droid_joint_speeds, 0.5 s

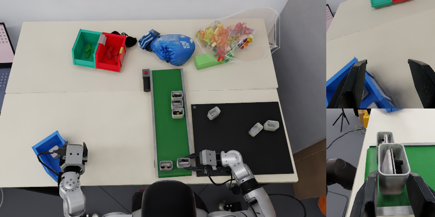R joints -14 -53 21 -6 34 -4 66, 207 -68 73, -2 95 -31, 100 3 2, 29. L joints 5 43 45 -48 -25 71 -22, 256 315 148, 90 16 -41, 2 -94 -34, 50. Camera 30 8 1008, 39 1 -92, 0 -100 -1

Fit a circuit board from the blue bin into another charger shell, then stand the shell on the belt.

[0.00, 0.07, 0.03, 0.11, -0.06, -0.09, 0.02, 0.81, -0.54, 0.35, 0.14, 1.52, -2.34, 0.36, 2.65, 0.39]
